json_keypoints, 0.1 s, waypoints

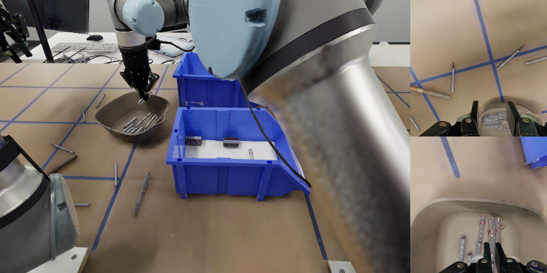R 574 221 102, 0 0 -100, -34 -94 0, 9. L 530 522 254, 0 -23 -97, 97 -26 6, 34. Camera -68 -18 508, 74 5 -67, 5 -100 -2
{"right": {"points": [573.9, 221.2, 222.3, 578.6, 234.4, 102.3, 568.9, 207.5, 102.3]}, "left": {"points": [530.7, 549.3, 370.9, 556.1, 515.3, 255.6, 504.3, 529.0, 252.6]}}

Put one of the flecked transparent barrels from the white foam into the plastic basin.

{"right": {"points": [582.8, 266.9, 152.9, 587.3, 275.5, 32.9, 578.0, 257.7, 32.9]}, "left": {"points": [529.8, 549.1, 370.6, 555.9, 515.1, 255.3, 503.8, 529.1, 252.0]}}
